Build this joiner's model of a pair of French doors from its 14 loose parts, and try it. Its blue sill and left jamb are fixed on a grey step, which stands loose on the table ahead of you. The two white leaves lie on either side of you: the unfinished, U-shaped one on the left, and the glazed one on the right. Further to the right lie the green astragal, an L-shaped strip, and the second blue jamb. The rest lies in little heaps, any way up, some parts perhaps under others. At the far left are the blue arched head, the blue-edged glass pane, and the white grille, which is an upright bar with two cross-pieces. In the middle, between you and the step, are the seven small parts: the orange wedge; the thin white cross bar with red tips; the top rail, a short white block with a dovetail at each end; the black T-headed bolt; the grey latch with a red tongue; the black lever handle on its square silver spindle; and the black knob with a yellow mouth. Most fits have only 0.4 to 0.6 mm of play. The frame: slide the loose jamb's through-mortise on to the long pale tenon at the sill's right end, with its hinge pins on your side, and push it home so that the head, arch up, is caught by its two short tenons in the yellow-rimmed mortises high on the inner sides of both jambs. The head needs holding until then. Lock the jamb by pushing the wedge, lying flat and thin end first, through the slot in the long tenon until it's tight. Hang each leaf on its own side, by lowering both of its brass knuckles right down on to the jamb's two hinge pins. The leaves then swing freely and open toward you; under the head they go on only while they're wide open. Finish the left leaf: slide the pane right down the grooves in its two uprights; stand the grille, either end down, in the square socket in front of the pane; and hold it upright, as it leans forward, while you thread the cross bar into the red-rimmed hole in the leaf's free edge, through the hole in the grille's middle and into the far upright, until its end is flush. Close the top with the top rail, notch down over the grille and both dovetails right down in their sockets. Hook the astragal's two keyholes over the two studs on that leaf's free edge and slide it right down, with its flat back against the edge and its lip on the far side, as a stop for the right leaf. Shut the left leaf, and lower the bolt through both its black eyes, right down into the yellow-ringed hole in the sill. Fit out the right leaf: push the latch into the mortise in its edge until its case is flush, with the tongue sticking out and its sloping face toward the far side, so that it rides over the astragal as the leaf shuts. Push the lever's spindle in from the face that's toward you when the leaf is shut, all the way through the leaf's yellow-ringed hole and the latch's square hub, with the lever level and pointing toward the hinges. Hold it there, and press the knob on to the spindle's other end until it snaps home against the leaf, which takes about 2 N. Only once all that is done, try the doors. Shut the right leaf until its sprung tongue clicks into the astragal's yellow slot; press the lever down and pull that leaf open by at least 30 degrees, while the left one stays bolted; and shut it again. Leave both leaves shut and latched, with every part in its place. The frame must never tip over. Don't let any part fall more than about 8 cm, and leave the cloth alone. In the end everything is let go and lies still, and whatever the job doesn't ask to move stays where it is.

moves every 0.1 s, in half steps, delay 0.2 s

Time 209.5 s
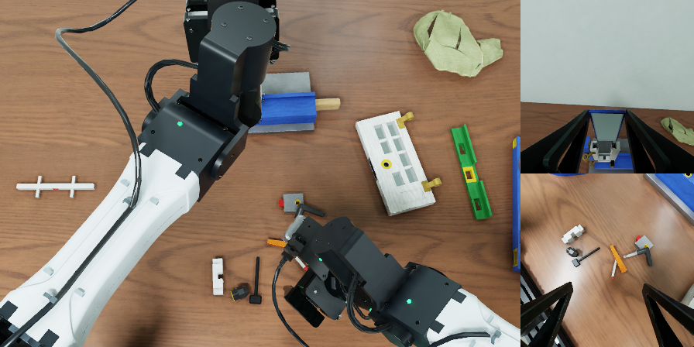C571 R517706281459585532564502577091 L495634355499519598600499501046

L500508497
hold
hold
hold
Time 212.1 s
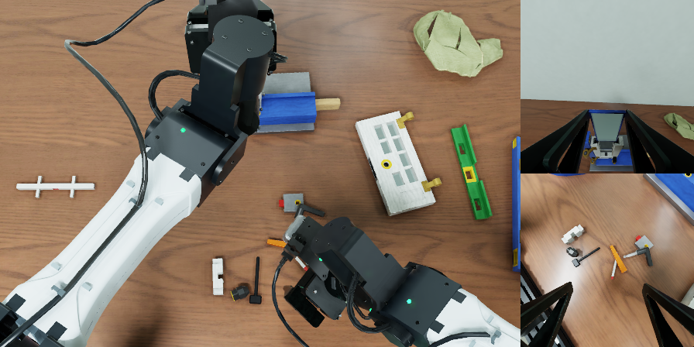C571 R517706281459585532564502577091 L494640355499521598600500501046

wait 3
L501500501
L500502503
L502502504
L499502504
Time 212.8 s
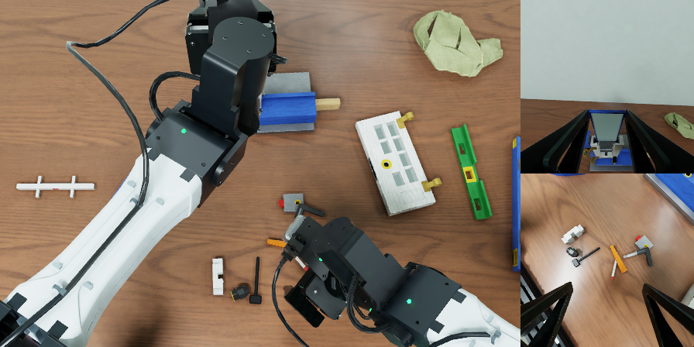C571 R517706281459585532564502577091 L494641356499521598600500501046

L499500504
hold
hold
hold
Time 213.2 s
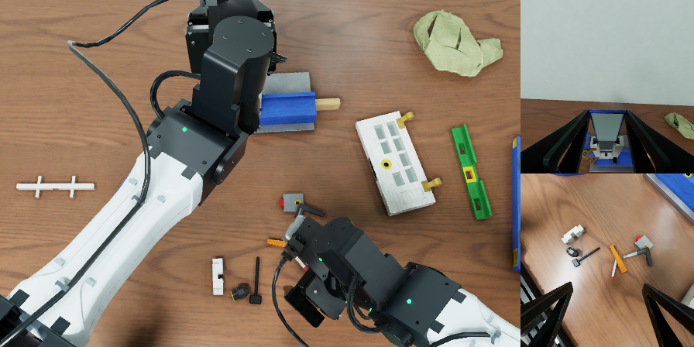C571 R517706281459585532564502577091 L494642356499521598600500501046

hold
hold
L499504501
L497508500499498501490
L496506502
L496502502500498500490
L496502502
L496502502
L494502500
L494502500
L494502500
L494502500
L496502502
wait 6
L497502500
L497502500
L497504500501496501490
L494502500
L494502500
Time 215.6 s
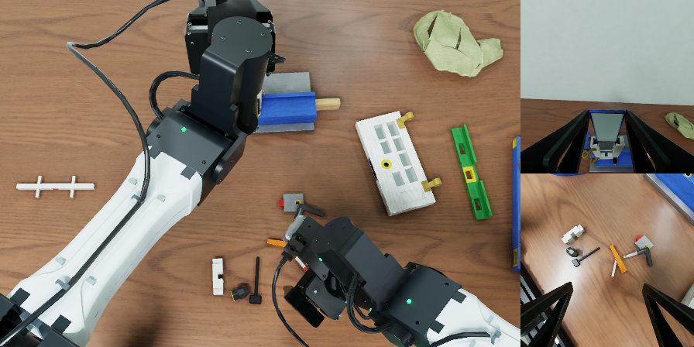C571 R517706281459585532564502577091 L494642356499521598600500501046

L497502500
hold
hold
L515510495499502501504
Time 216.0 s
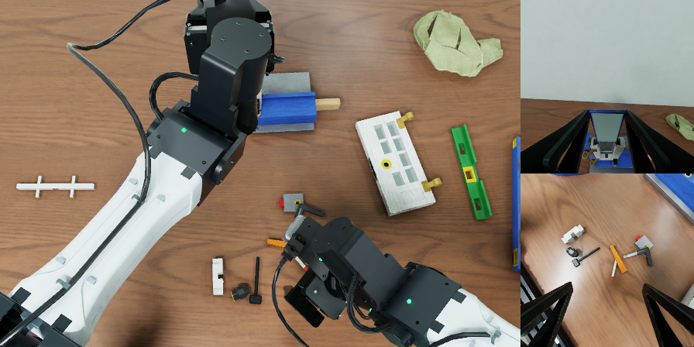C571 R517706281459585532564502577091 L493642357498521598600500502046

L531516493497504500500
L538520491497506500500
L534518493497506500500
L531508490
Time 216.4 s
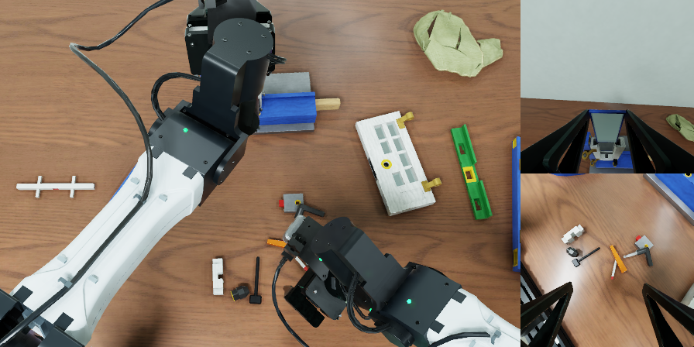C571 R517706281459585532564502577091 L494643357497521598600500503046

L529502489500506497500
L529502489501506496500
L529504489501508496500
L528506490498508496500
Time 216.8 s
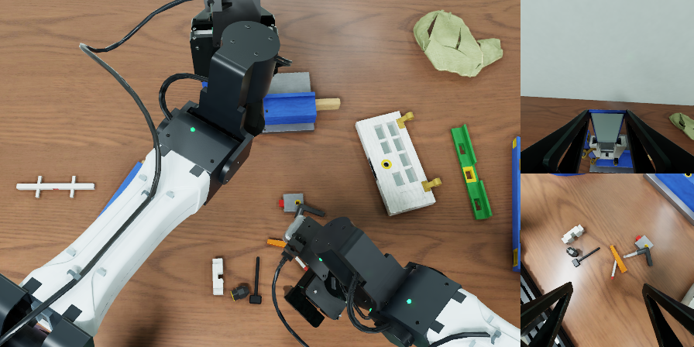C571 R517706281459585532564502577091 L494645357496522598600502504046

L521508492498508496500
L517510494498508496500
L513512495498506496500
L510514495498506496500
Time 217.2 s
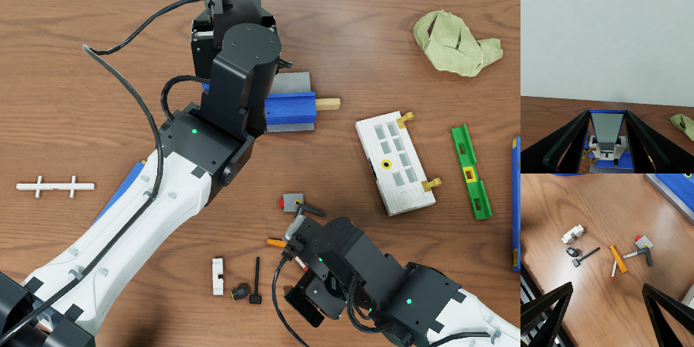C571 R517706281459585532564502577091 L494645357495521598600501505046

L511514494497506497500
L507516495497506497500
L503518497497504497500
L503520497
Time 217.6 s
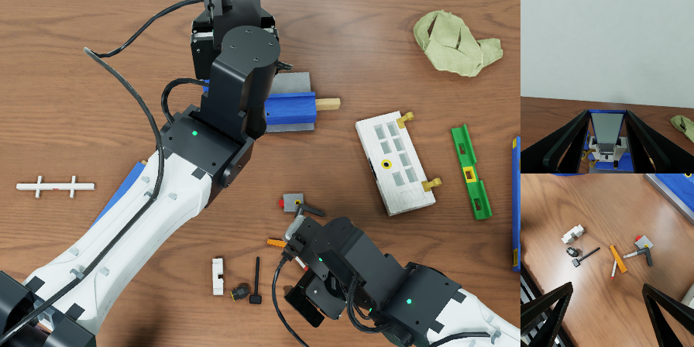C571 R517706281459585532564502577091 L494645357495519598600501505046

L503522497496504499500
L503522497494504497500
L503522497493504499500
L503520497493504499500
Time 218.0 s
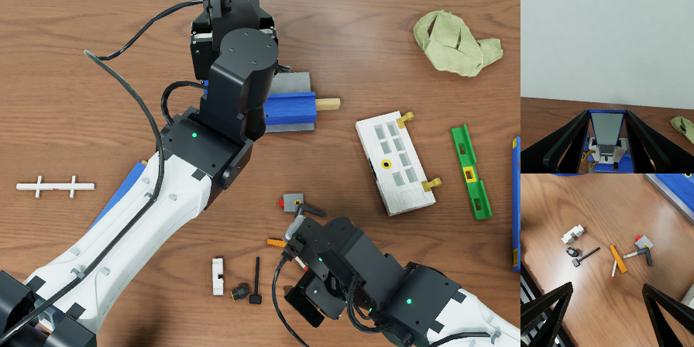C571 R517706281459585532564502577091 L494645357495518598600500505046

L504520496493504499500
L503520497493504499500
L503520497493504499500
L504520496494504500500
L506516497
L506516497
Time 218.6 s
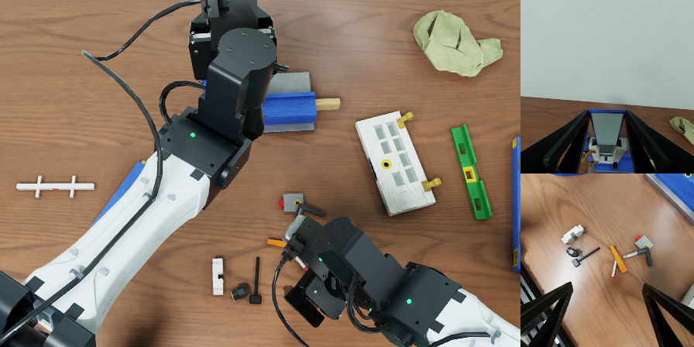C571 R517706281459585532564502577091 L493646357495518598600499505046

L507510498
L506498500
L504488501
L503486500
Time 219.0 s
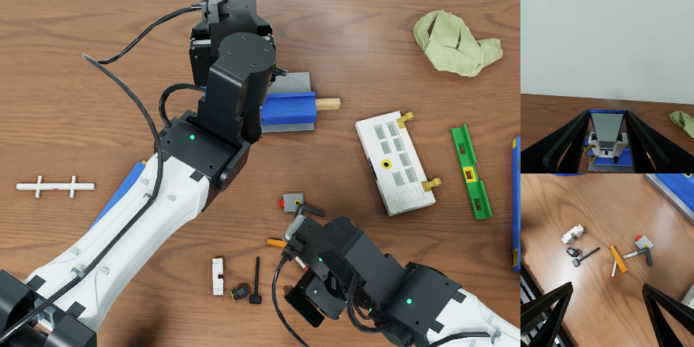C571 R517706281459585532564502577091 L494650357497522597600500503046

L503486500
L506458497511502494500
L510430495521504489500
L507436495519502491500
L504446496517502491500
L504456496514502491500
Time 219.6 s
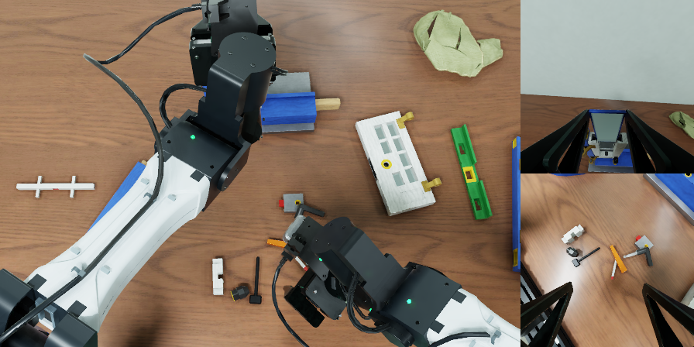C571 R517706281459585532564502577091 L494649357497521598600500504046

L504460496514502491500
L504464496514502491500
L504468496512504492500
L504474496510504492500
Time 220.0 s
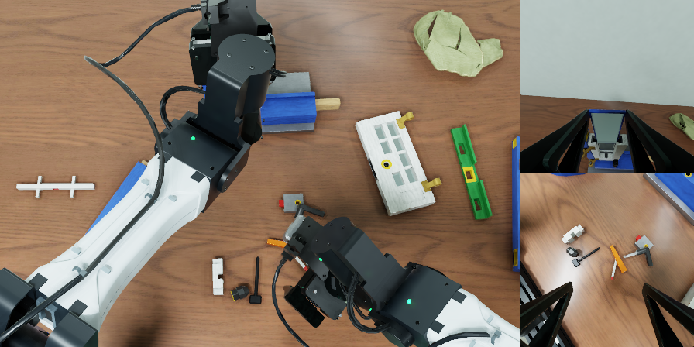C571 R517706281459585532564502577091 L493649357496519598600500504046

L504478496510504492500
L506492497505504494500
L506508497501504496500
L506520497499504499500
